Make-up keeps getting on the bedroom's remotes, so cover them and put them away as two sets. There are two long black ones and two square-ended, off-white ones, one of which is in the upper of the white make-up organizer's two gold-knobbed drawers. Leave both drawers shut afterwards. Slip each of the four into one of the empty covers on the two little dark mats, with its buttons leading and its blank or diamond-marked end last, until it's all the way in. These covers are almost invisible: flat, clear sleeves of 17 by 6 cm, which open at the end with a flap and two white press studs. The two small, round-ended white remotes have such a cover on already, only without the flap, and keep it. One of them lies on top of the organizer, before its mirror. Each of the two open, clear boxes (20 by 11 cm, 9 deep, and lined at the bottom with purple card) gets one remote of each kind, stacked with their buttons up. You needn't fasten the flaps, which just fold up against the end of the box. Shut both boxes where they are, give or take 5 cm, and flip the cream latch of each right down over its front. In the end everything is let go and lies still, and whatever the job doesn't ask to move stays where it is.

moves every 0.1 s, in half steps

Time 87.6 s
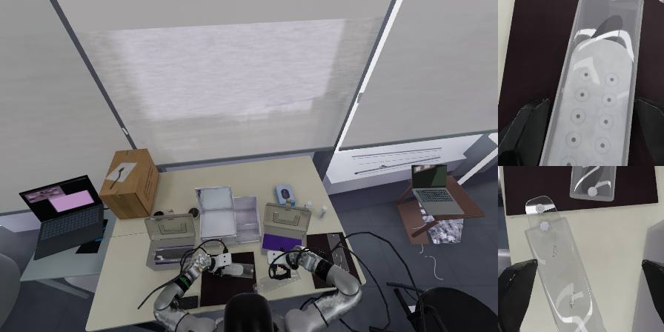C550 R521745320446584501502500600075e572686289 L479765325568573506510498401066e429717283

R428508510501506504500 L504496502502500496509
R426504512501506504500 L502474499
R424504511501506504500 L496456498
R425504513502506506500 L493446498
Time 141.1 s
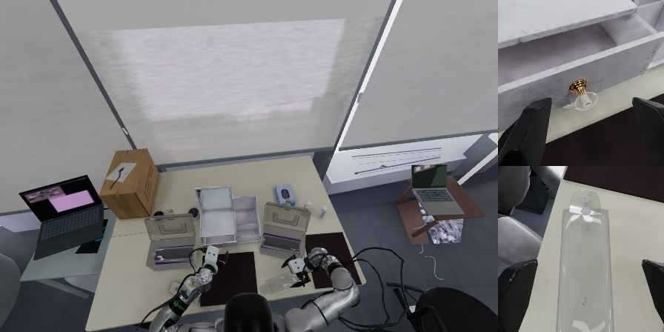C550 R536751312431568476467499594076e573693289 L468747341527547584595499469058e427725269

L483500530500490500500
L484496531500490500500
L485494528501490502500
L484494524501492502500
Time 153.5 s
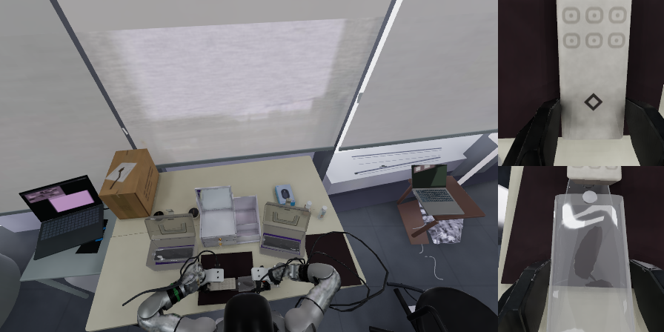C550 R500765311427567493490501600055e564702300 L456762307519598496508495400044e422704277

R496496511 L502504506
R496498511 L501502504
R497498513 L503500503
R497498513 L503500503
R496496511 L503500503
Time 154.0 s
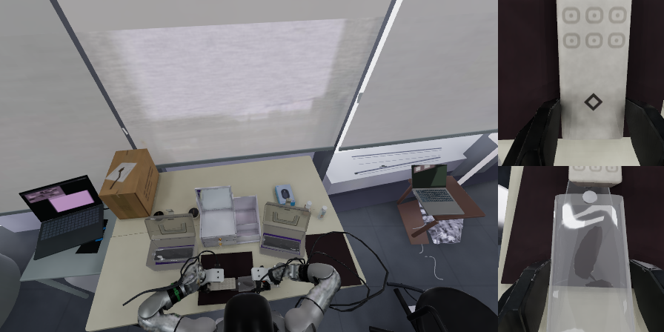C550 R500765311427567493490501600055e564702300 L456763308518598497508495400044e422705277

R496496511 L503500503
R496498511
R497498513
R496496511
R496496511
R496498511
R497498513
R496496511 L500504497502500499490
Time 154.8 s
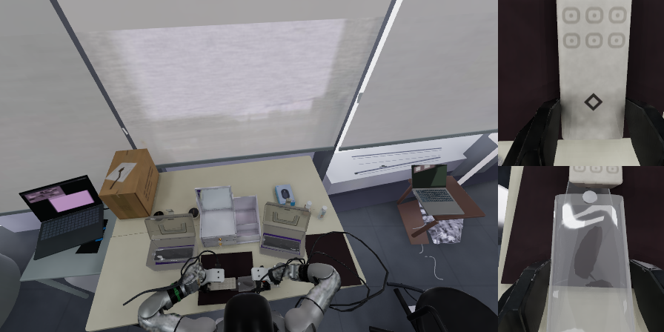C550 R500765311427567493491501600055e564702300 L456763308519598497508496400044e422705277

R496496511 L502508493
R496498511 L505510491503498497490
R497498513 L508512491
R496496511 L515508493
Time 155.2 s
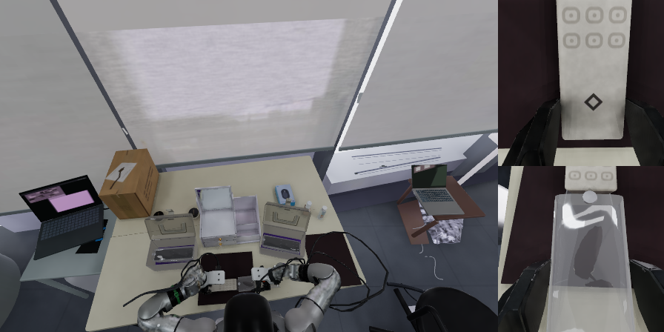C550 R500765311427567493491501600055e564702300 L457764307520598500508498400044e422706276

R496496511 L520504496
R496498511 L527502498
R497498513 L528500500
R496496511 L537502501499498496490
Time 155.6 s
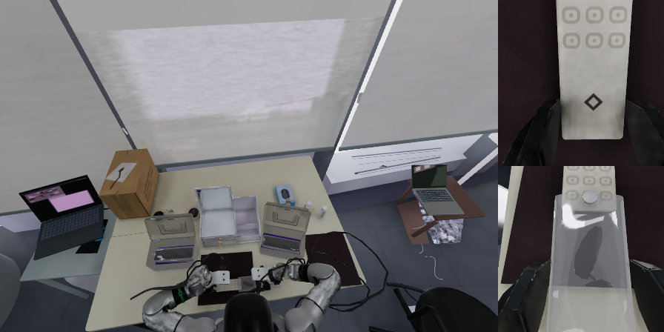C550 R500765311427567493491501600055e564702300 L463765307521598500508498400044e424709280

R496496511 L543506501499498493490
R496496511 L551504502499498493490
R497498513 L548504502
R497498513 L541500502499498498490
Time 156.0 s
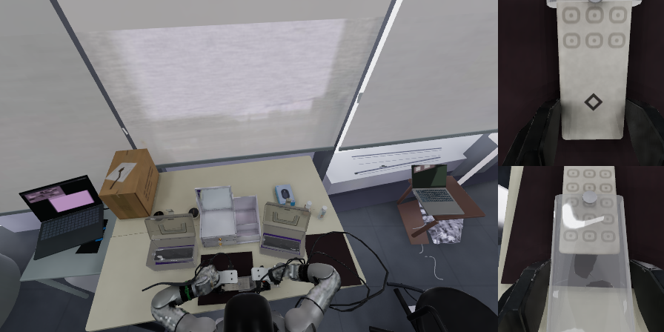C550 R500765311427567493491501600055e564702300 L472765308525597500508498400044e428714284

R496496511 L521502501
R496498511 L517502499
R496498511 L517500502
R496498511 L520500502
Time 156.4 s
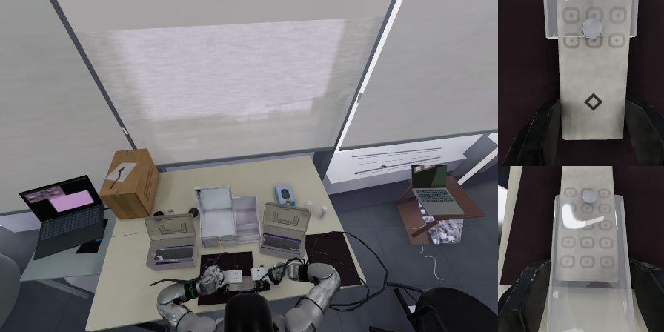C550 R499765311427567493491501600055e564702300 L476766308526597500508497400044e431716287

R498498510 L516500500
R498496510 L516502500500500500490
R498498510 L514502501
R498498510 L514500501
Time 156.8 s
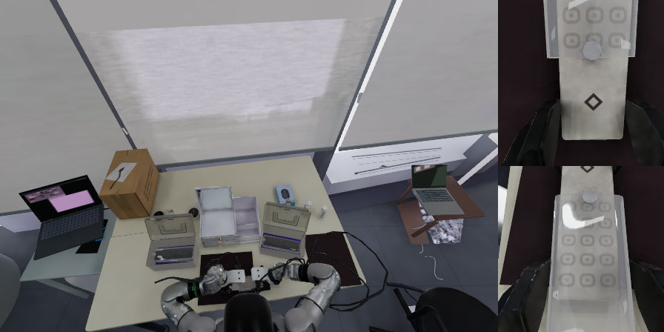C550 R499765311427567493491500600055e564702300 L479766308526597500508498400044e433718289

R498498510 L510500499
R498496510 L504500499500500503517
R499496508 L500500500501500502517
R499498508 L500500500500500500513
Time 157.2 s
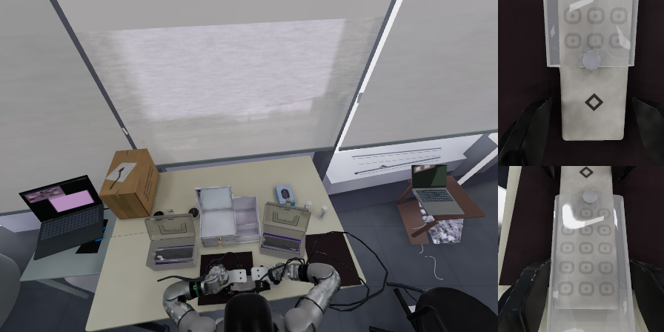C550 R499765311427568493491500600055e564702300 L480766308526597500509498400058e434718290

R499498508
R499498508
R499498506
R498498504
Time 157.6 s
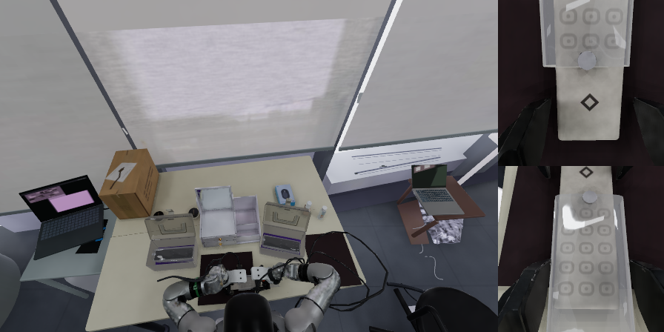C550 R499765312427568494492500600055e564702300 L480766308526597500509498400059e434718290

hold
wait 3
R504470502501500502490 L480480498
R510442502501500504490 L458460496
R516408500500500518490 L436434504504492492500
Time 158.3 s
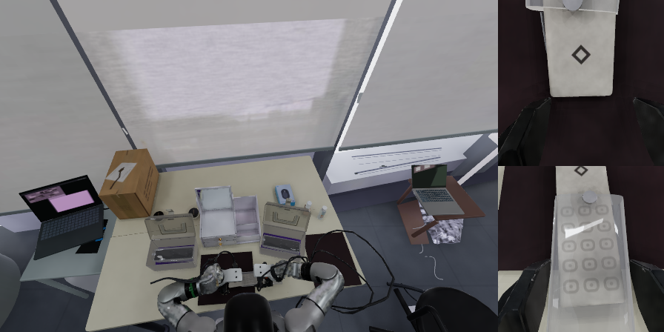C550 R503761314429570498496498600055e566698298 L473762309525597501511499401059e430714287

R508382494497498534490 L432420509505486481500
R507392499497500547490 L441424520508476472494
R503408500498500551490 L456432529512474467494
R501432502501500554490 L468442537516470466492
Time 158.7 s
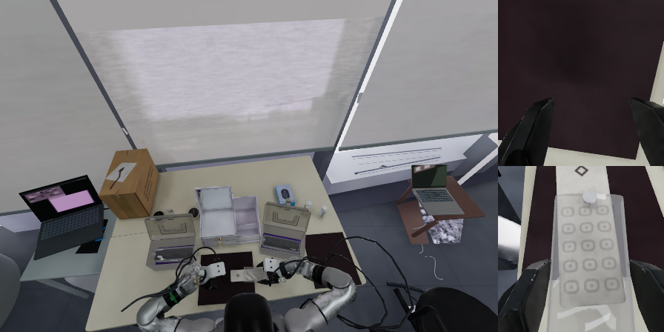C550 R506746315415553499499500600055e572694291 L462752310537593508526498404053e421706274

R508442509504504551490 L468446542518468469495
R512442514505506553490 L472450547521466469494
R518438519507508552490 L470454548521464472500
R530430527508512548490 L474458550522464476495
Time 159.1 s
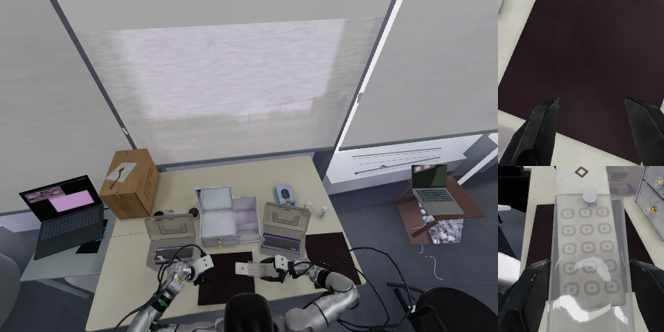C550 R510739317404528504505501600055e574697288 L457746316549584524545499411046e419703265

R538422531509516545490 L477462550520464481500
R532436523508512532490e512504477 L484472537515474487500
R535440523508512522490e511492475 L486480530511476488500
R540436529509512514490 L486486527509474492500
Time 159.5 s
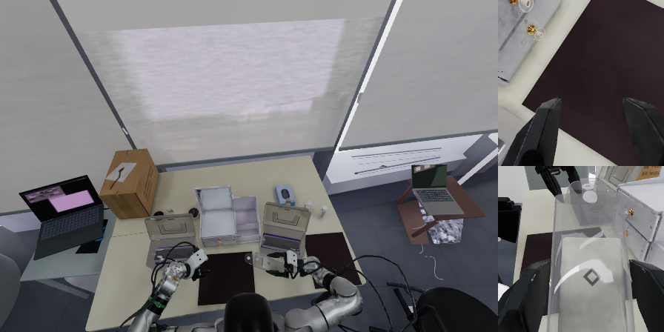C550 R516730322402513513514501599055e576697284 L455741322550577539559502419044e419704263

R549426537507516512490 L483488530509470490500e499506496
R532446523505512509490 L487492519506480495500
R531462534502510496490 L487492521506478495493
R534472550502508483490 L487488531511472494493
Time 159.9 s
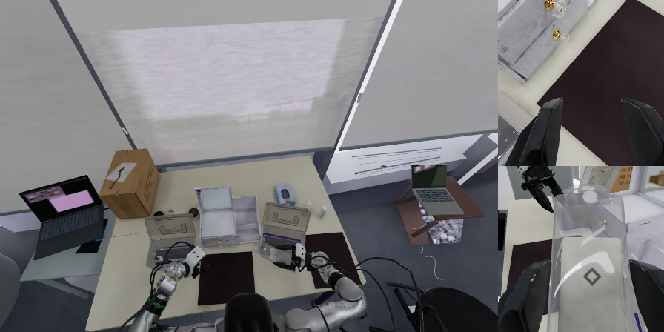C550 R523723328403513521522501598055e576693282 L453740326547573549570503429040e419705263

R535474554500508482490 L487490531509472492495
R529496557498506473490 L484490534509466492495
R520510559496502467490 L481490539511460494500
R514526564497498459490 L479486544511454494494
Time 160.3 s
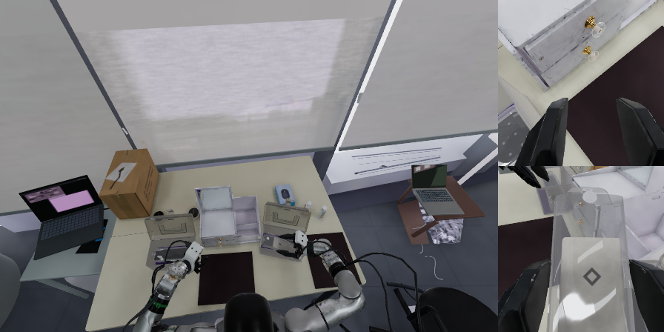C550 R527723338408531524525500597055e574691286 L451739333539567563583504445033e420711265

R511534564495496457490 L478486542509454495500
R508540566495496460490 L475484536506458495495
R507542567496498464490 L474484532505460496500
R509536558498500473490 L478486524503468497500
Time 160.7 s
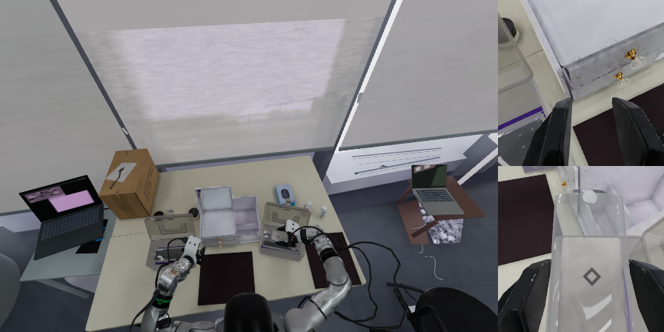C550 R527731349417552519523500597055e568693296 L448735340523562575594504467028e423716271

R511516535503500485490 L476480525503466497500
R508498516505498493490 L472472529505460496500
R504490505 L469464531502458493500
R496490501506496501490 L469468526499462493500
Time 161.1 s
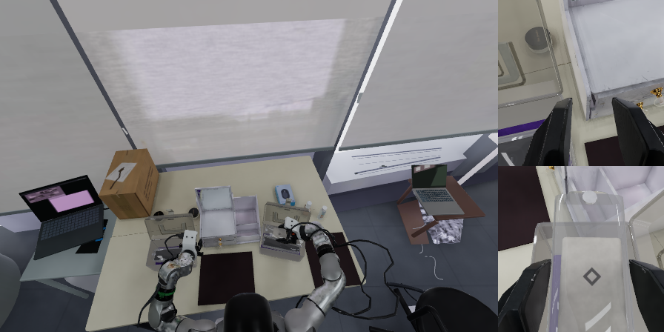C550 R529734352420557520524499597055e565694299 L443729346506559581599503490028e426718277

R496488501504496502490 L474476519498470494500
R496488501504496502490 L484490518497478497500
R497490503 L488492520500484497500
R496492501 L491494520500486497500
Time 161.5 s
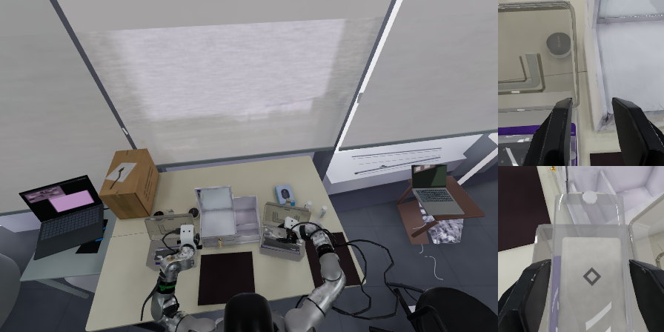C550 R529733352420556520523498597055e565694299 L440726350496559581600501504028e427716282

R497496500 L490496516500488497500
R497496500 L490496516499490498500
L492496515500492500500
L493494516500492500500
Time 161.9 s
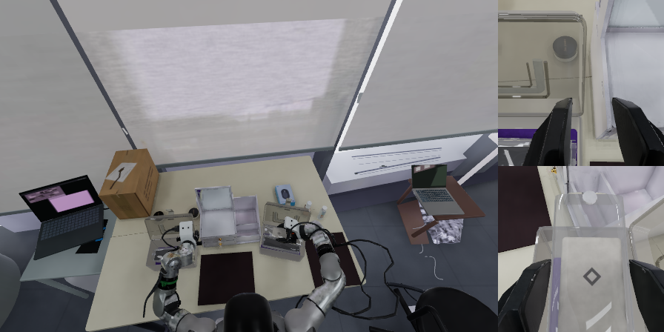C550 R528732352419556520522498598055e565694299 L439726353493559580600500509028e428715284

L492494515500490500500
L495496509500494500500
L498498504
hold
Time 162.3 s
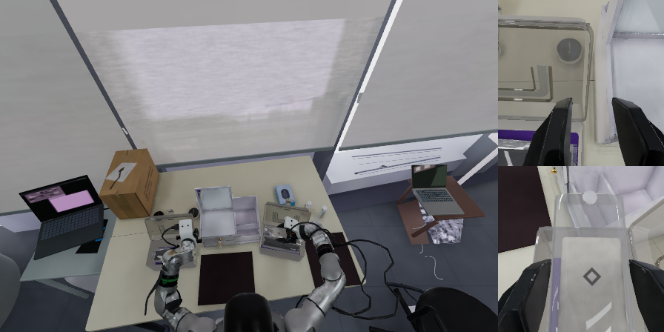C550 R528732352419556520522498598055e565694299 L438725354490559580599500513028e429715285

hold
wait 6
R498510501501500502490
R497520503503500503490
R497536503
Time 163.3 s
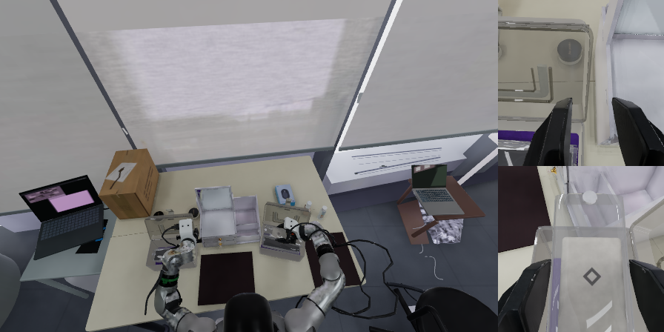C550 R528734352419555520522497598055e565695299 L438725354490559580599500513028e429715285

R500546503
R504552502
R510556502502502499490
R508558501502502493490 Le507510505
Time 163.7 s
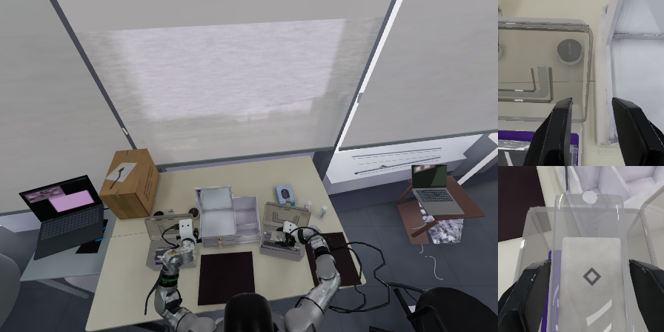C550 R528743353419554520522497597055e563701300 L438725355490559580599500513028e429715286

R506558501501502489490 Le508510506
R503556500496502477490
R504558499492502465490 L492498499
R504562492489502468490
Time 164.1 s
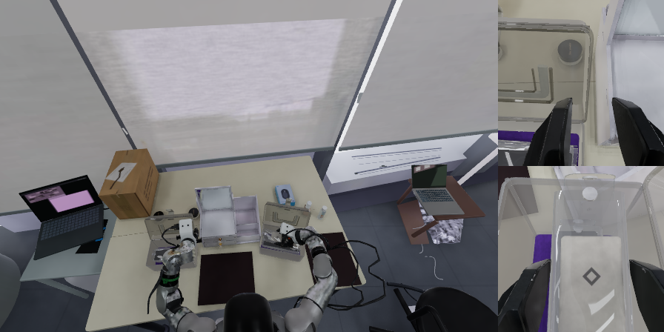C550 R528750354426564522523494597055e561702302 L438725355489559580599500513028e430716286

R500552487492498484490
R503528495498500494490
R505520496
R505516493497500497514
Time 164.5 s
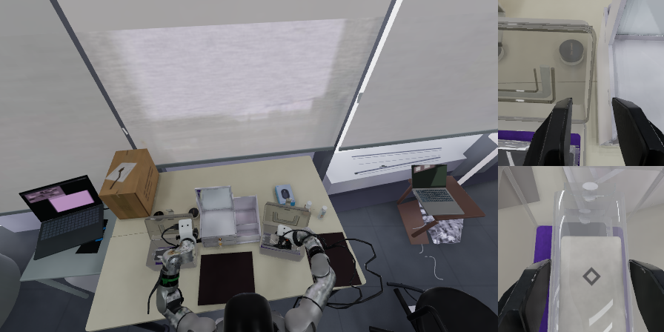C550 R528753354428566521523494597056e560703302 L438725355489559580599500513028e430716286

R505514493497500497508
R505514493
R502514493
R503510495
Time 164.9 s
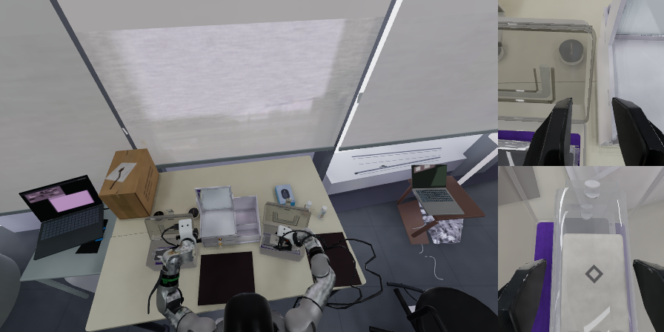C550 R528754353429567520523495597063e561703302 L438725355489559580599500513028e430716286

R502506496
hold
R504480499
R509458498
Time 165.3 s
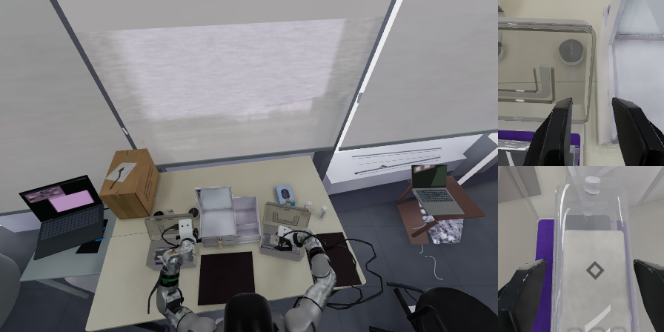C550 R529753353429568520523495597063e561702302 L438725355489559580599500513028e430716286

R511432494
R507422486
R503434485
R493444480495516504495
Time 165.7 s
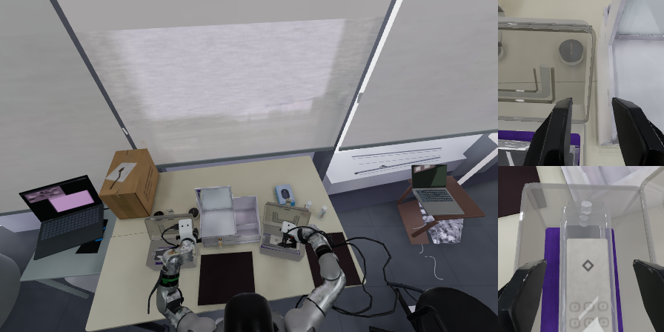C550 R531741352430568522525494597062e566693298 L438725355489559580599500513028e430716286

R486446477495532507495
R486452480496542508492e537466448
R480468485494542508495e525482461
R480470498496542508493
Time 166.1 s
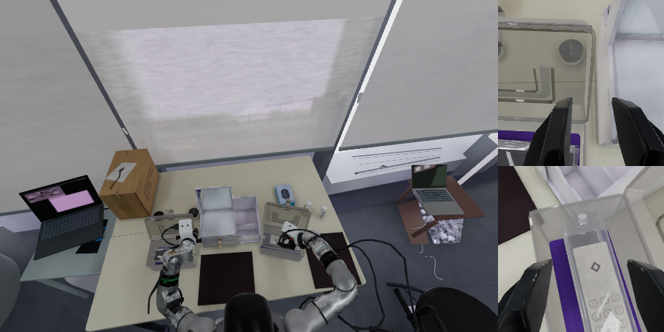C550 R531735349436567537548497588053e571688291 L438725355489559580599500513028e430716286

R484468506499544508495
R489470512501544507493
R492470515499544506495
R495472519500546503493
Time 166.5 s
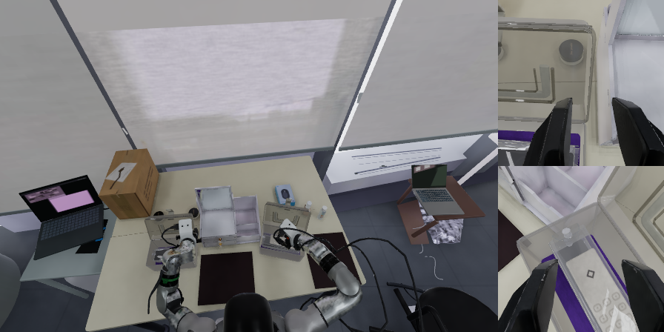C550 R530731351447566554570498571045e572685288 L438725355489559580599500513028e430716286

R499472524500546503495
R502472530498546501494 L499510514
R501472533498544501500 L495518528
R506472539497544500493 L494526539501498502494
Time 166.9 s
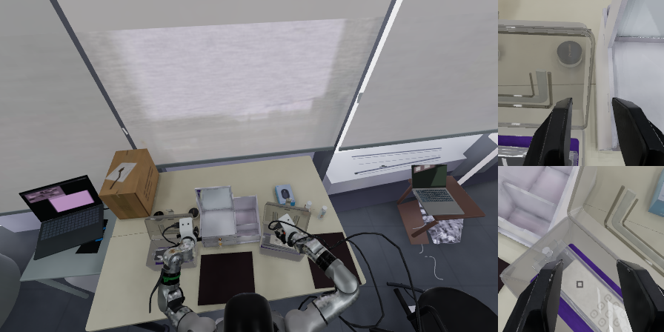C550 R531728356465567565587498549037e570686291 L438727357490559580599500513027e431716287

R513470544496546498495 L489530540501498502494
R520468540499546498493 L492532540501498502494
R529458535504546502495 L490530542
R554444528513546503494 L495520528501500502478
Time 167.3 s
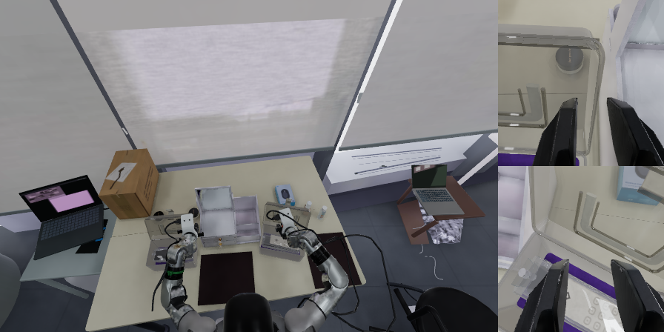C550 R535727362485570570597497524029e568696296 L436732364489559580599499514015e433716290

R568452513514546504500 L495510512500500503479
R583464496515540503500 L500500503501500502492
R579472486518530506500
R576472481518524503500
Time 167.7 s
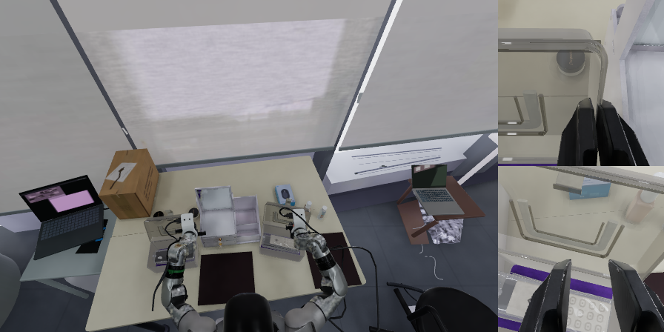C550 R550725360502567574600497500027e570704293 L436732365489559580599500514002e433716290

R549472488517516502500
R536480496515510503500e509522482
R533490499513508503500e503528487
R540490501511510501500
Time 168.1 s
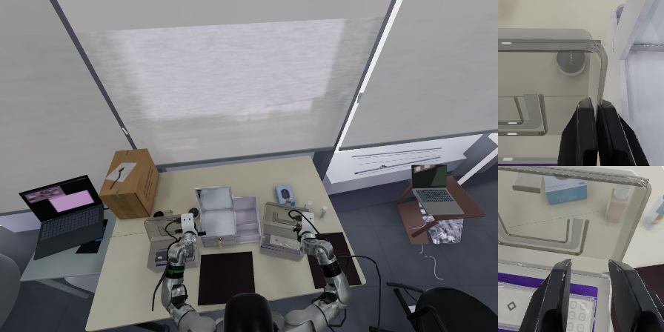C550 R557725359507563577600500492027e572707289 L436732365489559580599500514002e433716290

R535486502510508497500
R527490501509506498500
R524490501509506498500
R521490501507506499500e497518497
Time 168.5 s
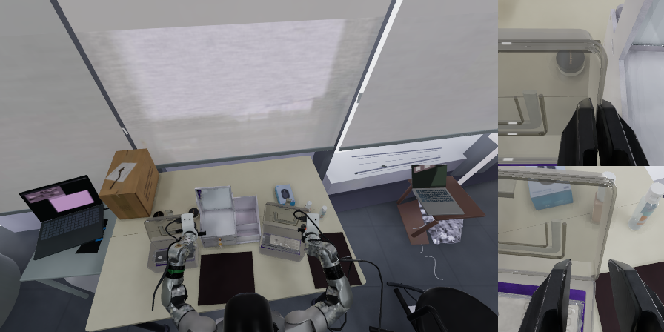C550 R562725359510561579599500487027e573709287 L436732365489558580599500514002e433716290

R518490500507504499500e494520499
R518494500506504498500
R524494498505506496500
R513494500
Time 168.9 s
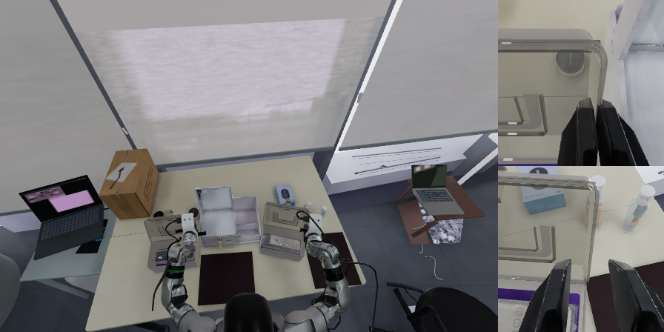C550 R564725359512560579599500485027e572711286 L436732365489558580599500514002e433716290

R507494499
R504492502
R503494500
R503494500
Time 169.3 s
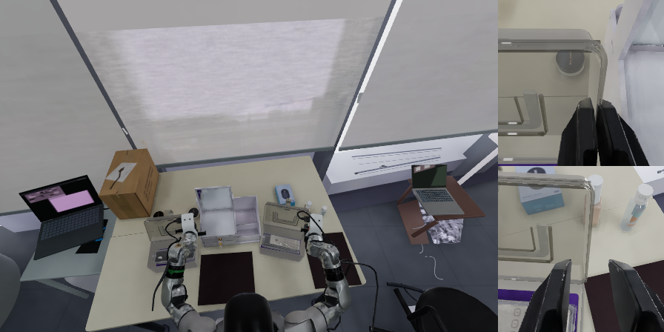C550 R565725359513560579599500484027e572711286 L436732365489558580599500514002e433716290

R500492500
R500492500
R500496500
hold
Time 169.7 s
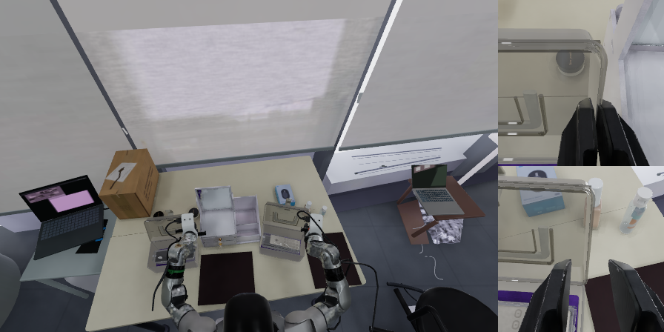C550 R565725359513559580599500484027e572711287 L436732365489558580599500514002e433716289

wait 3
R504510515500502500500 L501496492508500501508
R506518529500506500500 L502490483518500503500
R508528540500508500500 L504486471531500506500
R506532542500508500500 L505484462538500505500
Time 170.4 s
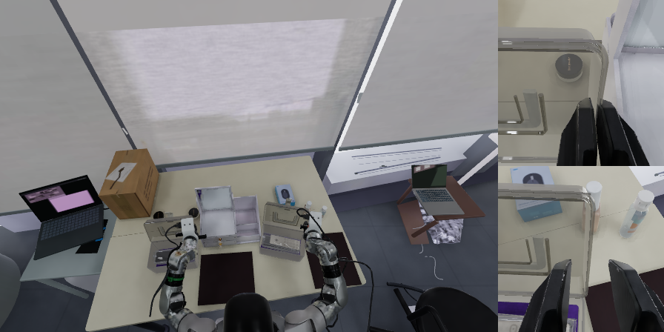C550 R566728363515558580598500482027e570712289 L437731362489547587599499513002e431721284

R510532541500506500495 L503484456543500508500
R509532542500504500495 L503488456543500508500
R505520527499502498495 L503494456545500510500
R502512514499500498495 L503500456545500510500
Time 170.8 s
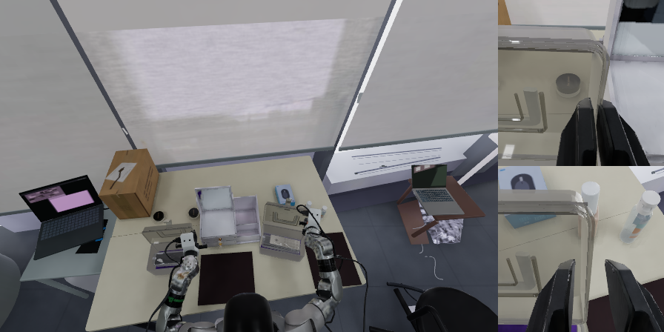C550 R568732369517559579598500479021e568712292 L438730355488522597599497512002e430729269

R498502504500498500495 L503510456543498511500
R495498504501498502495 L503518456542498510500
R495496504503500500495 L500518472525498508520
R497498503502500499495 L498518486508500506519
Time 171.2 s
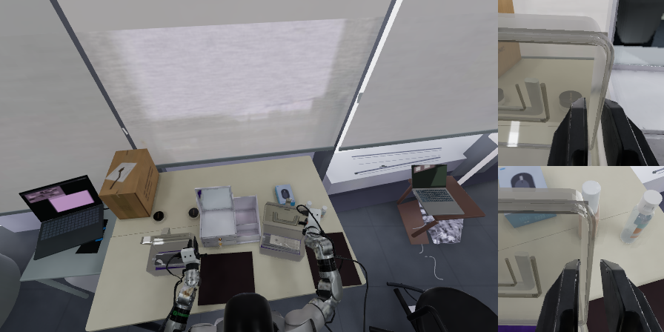C550 R568732369517559579598500479014e568712292 L438731349486499599599497514015e434735259

R497498503500500500495 L499508496499500506512
R496500501500498500495 L500512497
R496500501500498500495 L500516497
R497500500500500500495 L500514497
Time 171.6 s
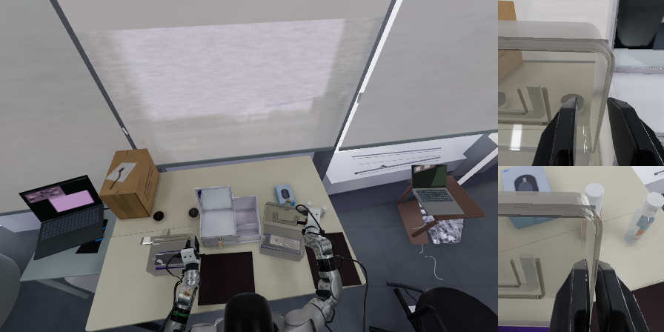C550 R567732370516558580598500480004e568712292 L438731349486498599599499514021e434735259

L500512497
L500508497
L500506497
hold
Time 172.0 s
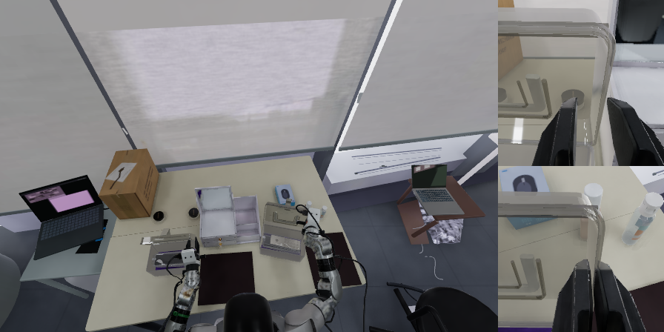C550 R567732369517558580598500480002e568712293 L438732348486500599599499514021e434735258

hold
hold
L501502492
L502508483
L504512471
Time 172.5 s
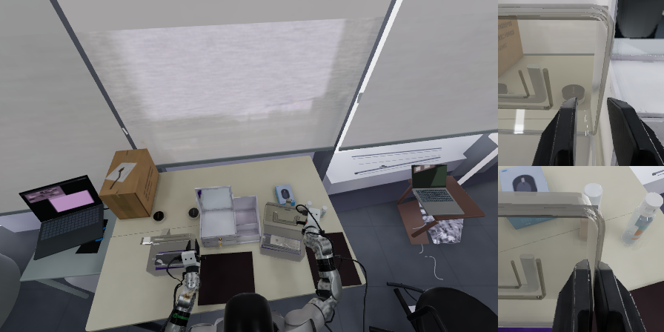C550 R567732369517558580598500480002e568712293 L438734346486501599599500514021e434735256

L507510465500500500500
L509510461
L509510461
L506514461499500498500
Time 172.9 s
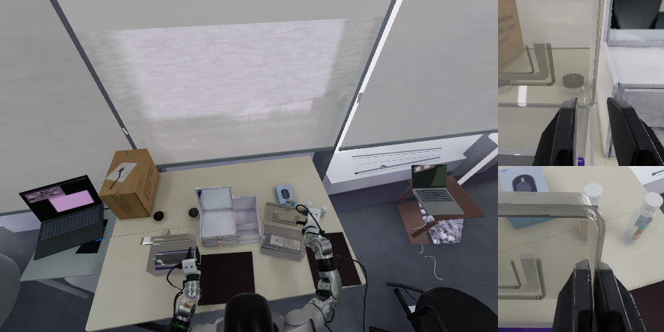C550 R567732369517558579598499480002e568712293 L439737339486503599599500514021e435734249

L506518464497502497500
L506520464495502497500
L506518464493500498500
L506510476
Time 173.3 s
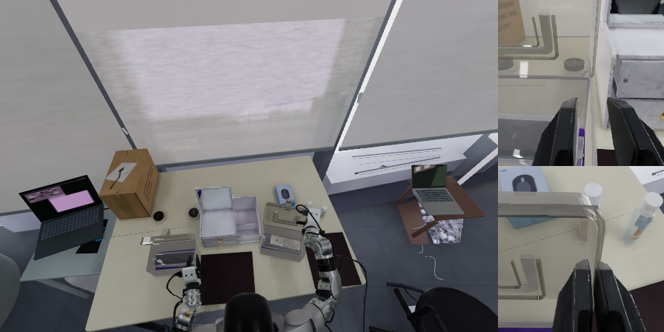C550 R567732369517558579598499480002e568712293 L440741333486507599599500514021e435733243

L506502476e509498477
L505502475499500498500
L504500471496500498500
L503494479
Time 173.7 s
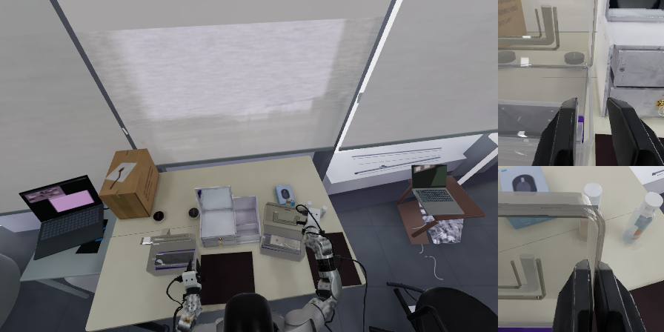C550 R567732369517558579598499480002e568712293 L441742328486509599599500514021e436731239

L503494482
L503498482
L502498480
L502494483
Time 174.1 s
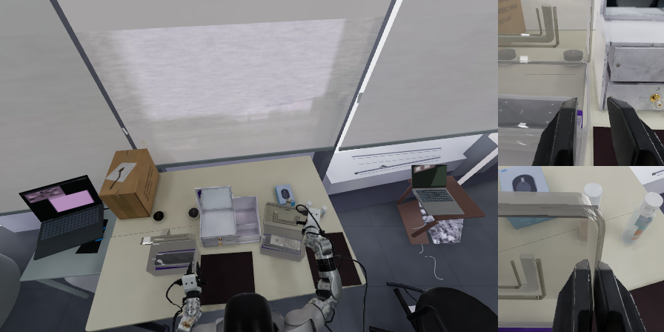C550 R567732369517558579598499480002e568712293 L441741325486510599599500514021e436730236

L501494486
L501496492
L499498496
hold
